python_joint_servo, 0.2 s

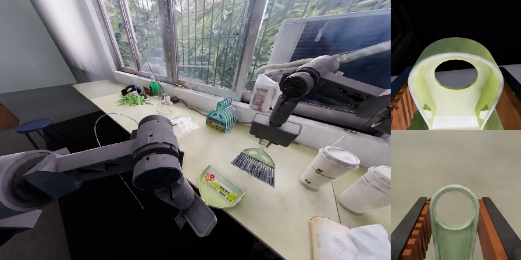R joints 58 82 -39 75 92 68, 715 -310 124, 30 -25 -92, -63 -78 0, 23. L joints -57 99 -65 86 -79 -28, 492 -8 50, 18 -19 -96, 73 68 0, 38. Base. Camera 358 2 458, 81 -1 -59, -1 -100 1
right.servo_j([1.016, 1.427, -0.673, 1.304, 1.610, 1.180])
right.gripper.move(0.023)
left.servo_j([-0.993, 1.728, -1.134, 1.509, -1.387, -0.485])
left.gripper.move(0.038)
base.move(0.000, 0.000, 0.000)

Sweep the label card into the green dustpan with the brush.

right.gripper.move(0.000)
left.gripper.move(0.000)
base.move(0.010, -0.001, -0.001)
